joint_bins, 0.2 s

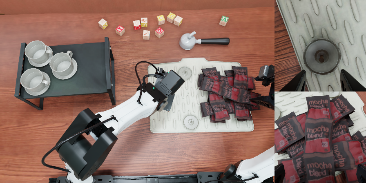R joints -39 110 84 -78 -38 -110, 300 -370 138, 26 58 -77, 91 -41 -1, 83. L joints -46 109 71 -33 -10 -24, 311 -32 65, 36 -12 -93, -34 -94 -1, 39. Camera 25 36 895, 35 2 -94, -3 -100 -3

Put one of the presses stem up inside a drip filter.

128 128 128 128 128 128 208 129 135 129 134 128 129 96
